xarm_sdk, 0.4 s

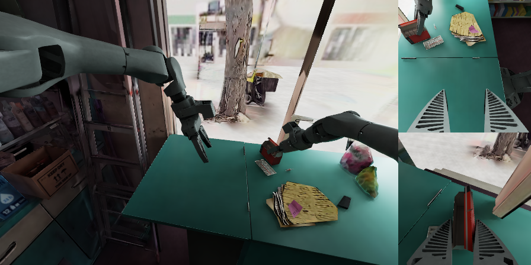R 760 -385 70, 58 17 -80, 28 -96 0, 51. L 564 -3 223, -6 -40 -91, -99 17 -1, 84. Base. Camera 60 25 644, 84 1 -54, 1 -100 0
right.set_servo_cartesian([759.7, -385.3, 69.7, -179.7, -37.1, 15.8])
right.set_gripper_position(360)
left.set_servo_cartesian([564.1, -2.9, 223.3, -179.7, -23.8, -100.0])
left.set_gripper_position(594)
base.move(0.0, 0.0, 0.0)

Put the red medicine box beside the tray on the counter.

right.set_servo_cartesian([759.3, -384.6, 66.3, -179.7, -37.0, 15.8])
right.set_gripper_position(573)
left.set_servo_cartesian([564.3, -3.0, 223.6, -179.6, -23.8, -100.0])
left.set_gripper_position(601)
